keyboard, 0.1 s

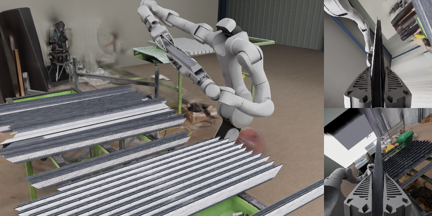R 43 312 1812, 45 49 -75, -85 50 -18, 42. L 58 331 1788, -61 -50 61, -70 71 -13, 55. Camera 955, 0 34 94, 100 0 0

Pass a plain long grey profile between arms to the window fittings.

R> d1 z25 L> x40
